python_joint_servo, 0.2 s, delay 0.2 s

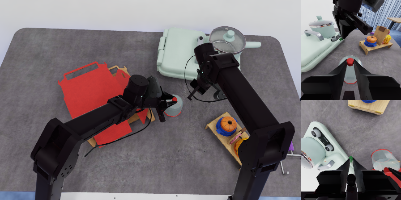R joints 14 113 105 -62 8 145, 452 -219 137, 32 -6 -94, -69 67 -28, 9. L joints -36 121 83 10 36 18, 396 -117 117, 22 -89 -40, -97 -24 0, 19. Camera 0 2 850, 48 -4 -88, -2 -100 3
right.servo_j([0.245, 1.979, 1.835, -1.087, 0.145, 2.529])
right.gripper.move(0.009)
left.servo_j([-0.630, 2.106, 1.446, 0.167, 0.626, 0.313])
left.gripper.move(0.019)

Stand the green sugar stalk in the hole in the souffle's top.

right.servo_j([0.313, 1.824, 1.653, -1.160, 0.331, 2.341])
right.gripper.move(0.000)
left.gripper.move(0.000)
